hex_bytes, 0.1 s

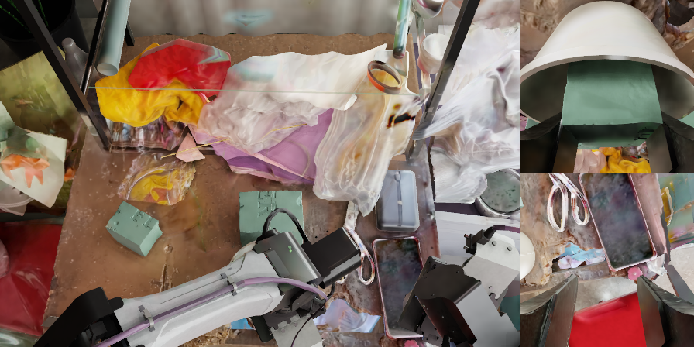R 204 770 192, 2 74 67, 93 23 -28, 54. L -25 857 257, -9 99 15, -90 -2 -43, 53. Camera 932, -4 88 47, 100 4 0

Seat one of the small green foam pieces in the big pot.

8008008008008008006248047FE822800800800724
